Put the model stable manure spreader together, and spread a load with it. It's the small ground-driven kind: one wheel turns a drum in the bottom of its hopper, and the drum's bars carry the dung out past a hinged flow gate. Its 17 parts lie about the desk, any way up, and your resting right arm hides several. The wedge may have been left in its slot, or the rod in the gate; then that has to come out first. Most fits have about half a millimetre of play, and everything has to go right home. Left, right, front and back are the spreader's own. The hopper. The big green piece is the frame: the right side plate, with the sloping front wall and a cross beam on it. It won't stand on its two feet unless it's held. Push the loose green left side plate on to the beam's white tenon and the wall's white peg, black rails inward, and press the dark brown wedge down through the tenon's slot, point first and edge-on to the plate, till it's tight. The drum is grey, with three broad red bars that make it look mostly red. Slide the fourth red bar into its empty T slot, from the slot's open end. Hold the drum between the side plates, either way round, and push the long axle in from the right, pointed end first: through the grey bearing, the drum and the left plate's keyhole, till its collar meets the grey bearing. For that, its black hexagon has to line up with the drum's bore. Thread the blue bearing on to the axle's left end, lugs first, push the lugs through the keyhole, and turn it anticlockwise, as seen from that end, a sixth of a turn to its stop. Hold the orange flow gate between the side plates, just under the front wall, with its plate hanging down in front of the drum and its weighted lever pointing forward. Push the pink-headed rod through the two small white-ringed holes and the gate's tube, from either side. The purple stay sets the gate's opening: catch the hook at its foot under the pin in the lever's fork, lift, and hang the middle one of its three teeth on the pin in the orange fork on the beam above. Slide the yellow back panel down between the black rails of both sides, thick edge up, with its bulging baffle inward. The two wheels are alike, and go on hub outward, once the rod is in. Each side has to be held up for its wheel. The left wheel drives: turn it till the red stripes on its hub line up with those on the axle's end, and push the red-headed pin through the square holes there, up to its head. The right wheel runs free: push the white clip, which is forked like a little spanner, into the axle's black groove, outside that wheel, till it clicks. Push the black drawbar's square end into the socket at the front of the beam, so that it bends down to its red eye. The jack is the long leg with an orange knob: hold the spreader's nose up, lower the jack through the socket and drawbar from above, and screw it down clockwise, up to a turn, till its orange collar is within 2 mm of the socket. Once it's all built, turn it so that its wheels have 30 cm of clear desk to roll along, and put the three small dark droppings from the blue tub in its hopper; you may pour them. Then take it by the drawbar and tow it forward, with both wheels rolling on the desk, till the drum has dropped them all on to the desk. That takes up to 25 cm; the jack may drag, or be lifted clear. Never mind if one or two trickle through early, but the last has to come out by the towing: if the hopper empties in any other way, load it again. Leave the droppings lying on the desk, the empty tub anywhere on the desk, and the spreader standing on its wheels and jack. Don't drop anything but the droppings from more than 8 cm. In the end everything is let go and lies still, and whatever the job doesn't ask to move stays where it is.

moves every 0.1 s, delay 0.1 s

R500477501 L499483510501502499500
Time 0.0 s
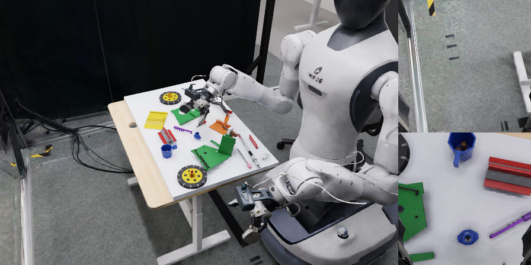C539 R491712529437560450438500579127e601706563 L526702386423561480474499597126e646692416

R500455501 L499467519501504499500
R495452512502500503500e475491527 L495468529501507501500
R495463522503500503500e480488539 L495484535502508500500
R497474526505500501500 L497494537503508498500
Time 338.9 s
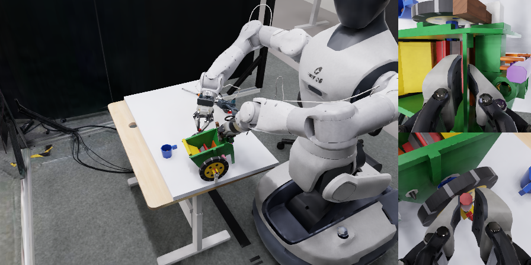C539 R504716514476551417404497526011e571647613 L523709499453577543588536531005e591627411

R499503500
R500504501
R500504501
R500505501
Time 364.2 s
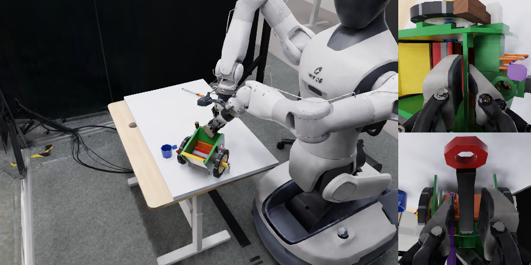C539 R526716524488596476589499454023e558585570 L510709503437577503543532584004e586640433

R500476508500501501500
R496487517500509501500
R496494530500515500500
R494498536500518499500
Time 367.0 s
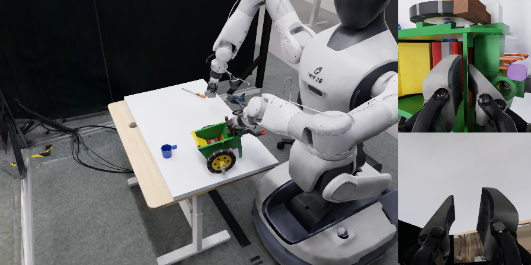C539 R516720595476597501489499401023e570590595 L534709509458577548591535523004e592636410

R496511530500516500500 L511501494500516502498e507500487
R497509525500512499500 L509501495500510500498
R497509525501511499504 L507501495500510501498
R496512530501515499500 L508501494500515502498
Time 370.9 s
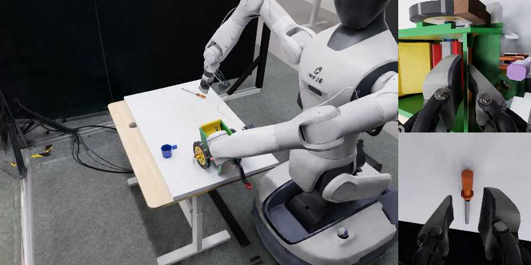C539 R512733626483598513438500421027e567607605 L537714487525565572541561432004e588638421

hold
R498509501 L500501500499500500514
R497515501 L500501500499500500511
R498516501 L500500500500500500507
R497512501
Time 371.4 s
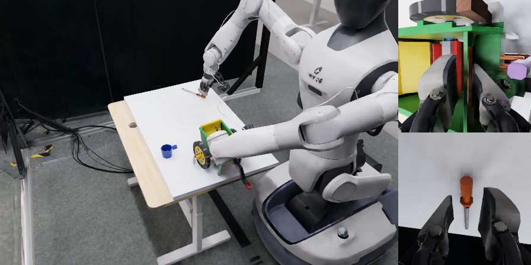C539 R512737626482598513438499421027e567610606 L537714487524564572541561432014e588638421

R498507501
R499505501
R499506502
R500507501
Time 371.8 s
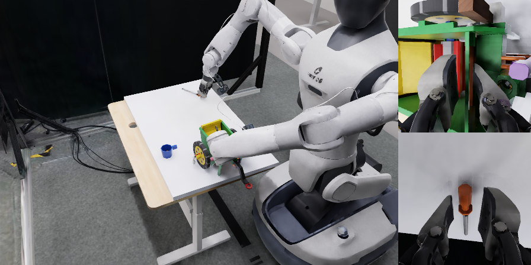C539 R511740626482598513438499421027e566613607 L537714488524564573541561432014e588638421

R499507501
R499506501
R499506501
R500503501500500499474
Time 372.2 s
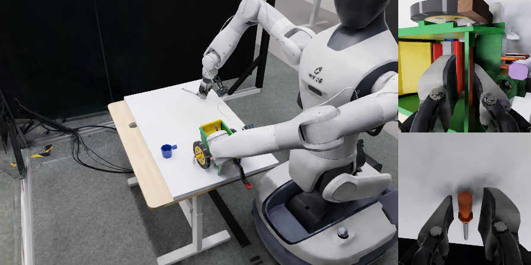C539 R510743626482598513438499421027e566616608 L537714487524564573541561432014e588638421

R500501501500500499474
R501501500500500500486
R501501500500500500487
R502500500500500499487
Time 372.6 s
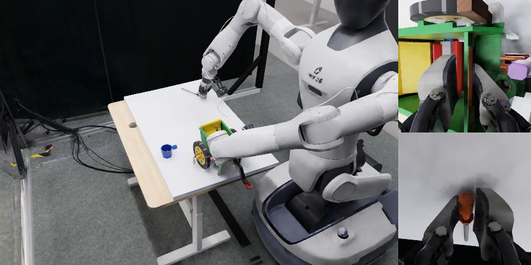C539 R510743627482598513438499421014e566617608 L537714487524564573541561432014e588638421

R502500499500500499487
hold
hold
hold
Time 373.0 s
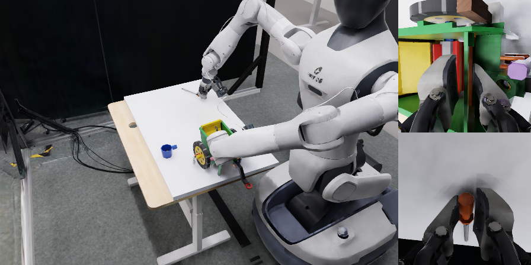C539 R510743627483598513438500421014e566616608 L537714487524564572541561432014e588637421

hold
R501485498 L497490488
R501469496499501499490 L493480477
R500468485496502498490 L491479475500498500500
R503477474493502496490 L493483479501497499500
R505483470492503496490 L495484482502497498500
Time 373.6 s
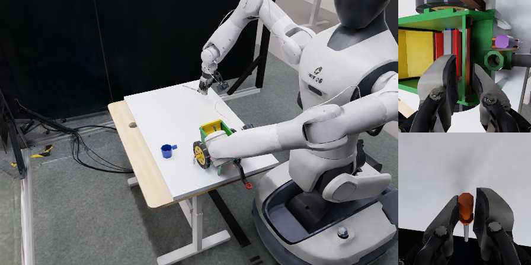C539 R511734622487599509437498423014e566608605 L535708479524564573542561433014e589634417

R503482470493503496490 L498490487504494496504
R503482468493502496490 L501497492505492494500
R503481467493502497490 L505502495506491493500
R501488480495501498490 L504501499504495496500
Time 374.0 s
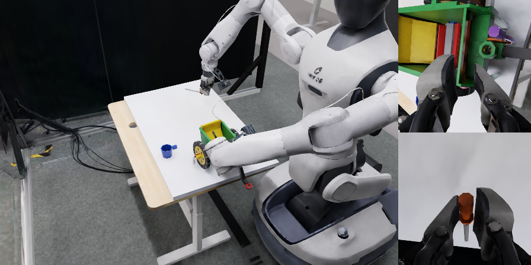C539 R514728609494600499433495426014e568603604 L535705474522559578552561440017e591634413

R502487480496501498490 L504501498504495496500
R505483475496502497490 L505500499506493494500
R505479469494502497490 L506502495507491493500
R502486481496501499490 L504501498504494496500
